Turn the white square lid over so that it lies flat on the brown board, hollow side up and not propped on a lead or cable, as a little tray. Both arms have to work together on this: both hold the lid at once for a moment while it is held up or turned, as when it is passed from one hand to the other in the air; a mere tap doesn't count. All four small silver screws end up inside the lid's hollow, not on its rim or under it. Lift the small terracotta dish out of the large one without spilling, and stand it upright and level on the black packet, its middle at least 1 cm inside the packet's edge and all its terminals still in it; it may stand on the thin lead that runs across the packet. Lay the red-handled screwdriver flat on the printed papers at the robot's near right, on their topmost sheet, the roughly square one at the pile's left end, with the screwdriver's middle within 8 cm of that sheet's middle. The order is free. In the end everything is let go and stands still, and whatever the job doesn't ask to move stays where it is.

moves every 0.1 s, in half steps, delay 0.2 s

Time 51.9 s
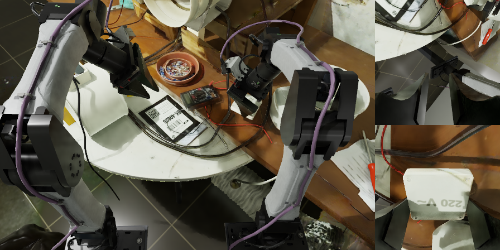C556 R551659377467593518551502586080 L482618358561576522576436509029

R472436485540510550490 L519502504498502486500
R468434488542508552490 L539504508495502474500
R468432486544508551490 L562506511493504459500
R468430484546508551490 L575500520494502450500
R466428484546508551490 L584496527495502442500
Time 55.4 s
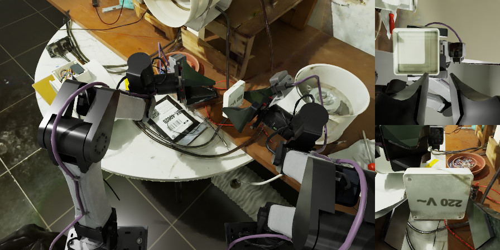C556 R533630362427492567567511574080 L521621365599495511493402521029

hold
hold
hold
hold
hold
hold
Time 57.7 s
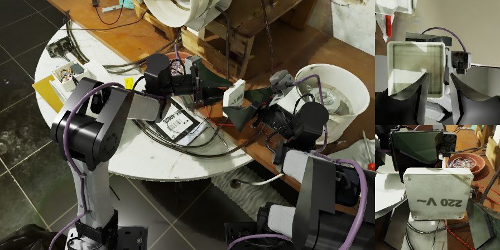C556 R534630363427492567567511574080 L532622365599495510493403523029

L504488514508498499500
L504488514508498499500
L503490510506498499500
L501496506
hold
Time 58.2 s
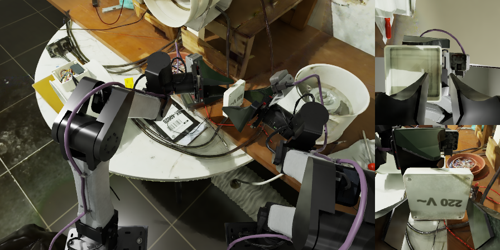C556 R534630363427492567567511574080 L533620366599495511493403521029

hold
hold
hold
L500498500500500500470
L500498500500500500470
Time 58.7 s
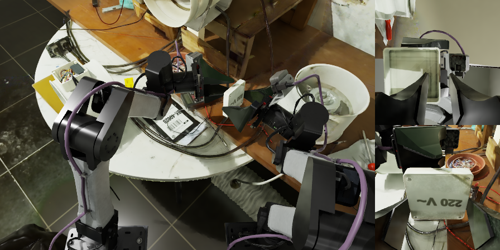C556 R534630363427492567567510574080 L533620367599495511493402520029

L500498500500500500486
hold
hold
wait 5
R500498500502500500514
R500498500502500500508
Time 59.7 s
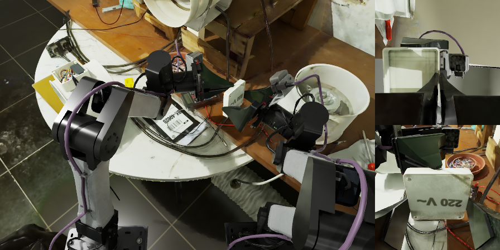C556 R534630363427492567567510574080 L533620367599495511493402520002

R500498500502500500507
hold
hold
hold
R513502488
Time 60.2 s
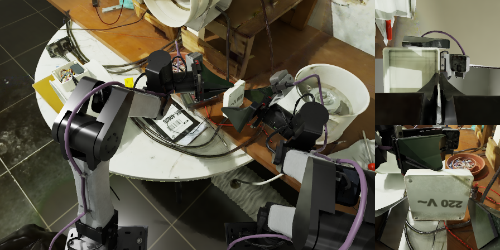C556 R534630363427492567567510574087 L533621367599495511493402521002

R527506475
R538508463
R543512453496500500500
R539506437489500491500
R538500427482500480500
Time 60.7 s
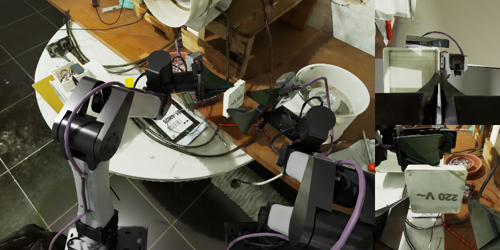C556 R538629360427491568567509574087 L533621367599495511493402521002

R528500424473500471500 L511508509513502507498
R522514431458500471500 L522520516524502515498
R524530429444504470500 L533534526535502524498
R524528413438508465500 L542556529538502532498
R524516395437508457500 L544574531538502536498
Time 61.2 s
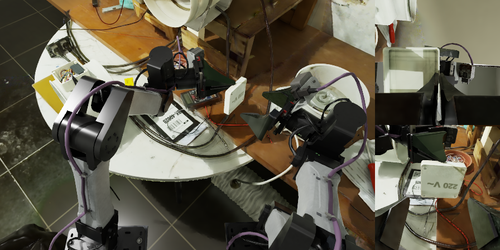C556 R545623353428500569569497572087 L535619368599496511495401512002

R520506377436508449500 L544584533537502538498
R518504363431508443500 L542588531539506538498
R513504352429506442500 L542586529541508538498
R502510359434502451500 L526570517527506529498
R491516370441498462500 L525568511527510527498
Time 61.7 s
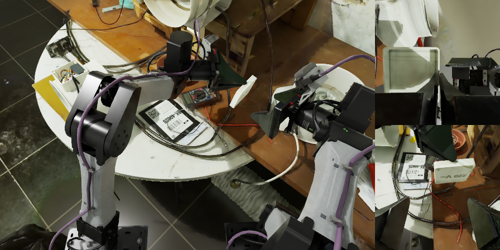C556 R551622352435520574575497566087 L544626375599511510513402484002

R481524387449494478500 L530568513531514529498
R478534412461494492500 L540568520540518530498
R479540440470494503500 L544572515542522529498
R483528460478498504500 L539576508540524532498
R487518471485498506500 L535578508538524534498
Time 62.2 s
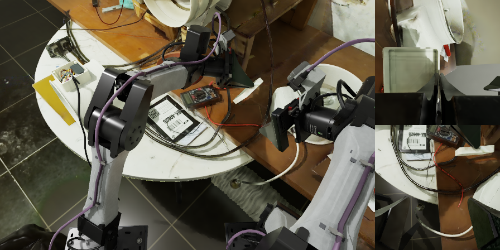C556 R553620339444546569575493566087 L552634380597524508525412459002

R487514475487498508500 L527578507538520536498
R488512481489498507500 L521578504539516538498
R490506485493500507500 L510576501537512542498
R493504491494500505500 L506574503537508542498
R497502494 L499572506537504544498
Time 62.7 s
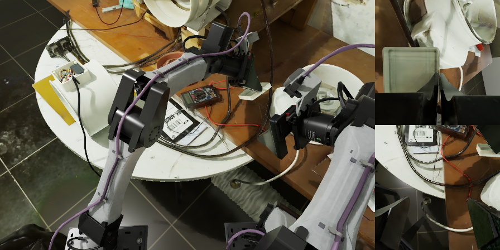C556 R552623335443550565574497568087 L561643383592539506533433434002

L493572507537500544498
L489570509537496546498
L487566512539494546498
L485562512539492544498
L483558514539490544498
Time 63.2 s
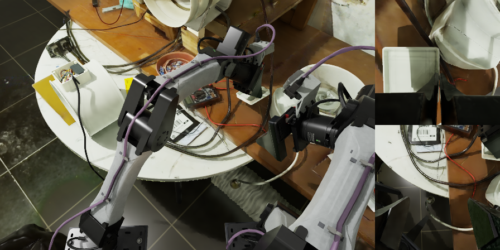C556 R551623334442551564574500568087 L562652384580557518546461420002

L479564510535490540498
L479562512532492537498
L481546512523494526498
L485532514518496514498
L491530513511498507498
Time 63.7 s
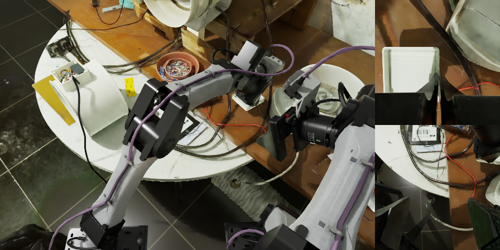C556 R551623334442551564574500567087 L561662384563570534555491417002

L493534509506500503498
L497524506
L498528502
L498532500
L496536500
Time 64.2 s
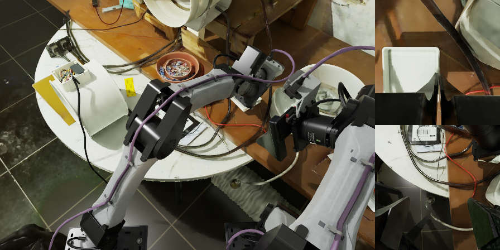C556 R551623334442551564574500567087 L560665386560570539556498417002

L498536500
L498534500
L496532500
L496530500
L496530498
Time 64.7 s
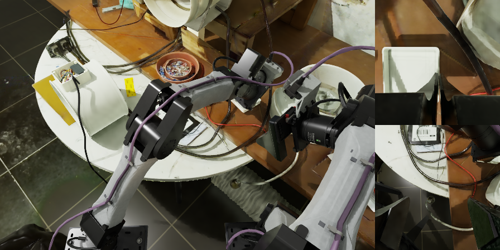C556 R551623334442551564574500567087 L560666386560569539556498417002

L496532498
L496532498
L496528498
L498520498
L500512498
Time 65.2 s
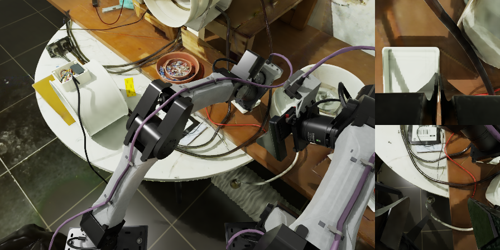C556 R551623334442551564574500567087 L560668386560569539556499417002

hold
hold
hold
hold
L500502498
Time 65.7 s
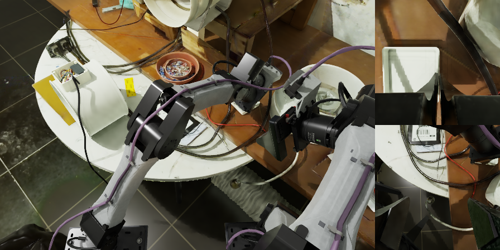C556 R551623334442550564574500568087 L560670386560570539556499417002

L498504498
L498502498
hold
L500502496
L500502496
L500504498
L498502498
hold
hold
L500502496
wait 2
L500502498500500502520
L500502498500500502520
L498500498500498500516
hold
L500494502
L502492504
L502462504
